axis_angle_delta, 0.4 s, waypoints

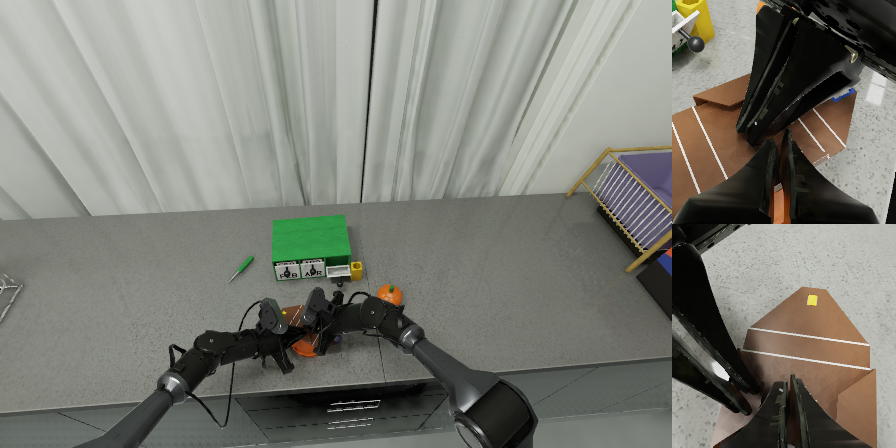R 307 16 96, 24 71 -67, 94 -35 -3, 0. L 284 32 101, 36 -78 -52, -91 -42 0, 0. Camera -50 -27 854, 66 -4 -75, -7 -100 0

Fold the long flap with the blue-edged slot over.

right position: -2.4 -5.3 2.2; rotation: 0.76 -0.59 -0.27 5.8
left position: 2.9 0.3 0.9; rotation: 0.93 0.34 -0.12 2.9
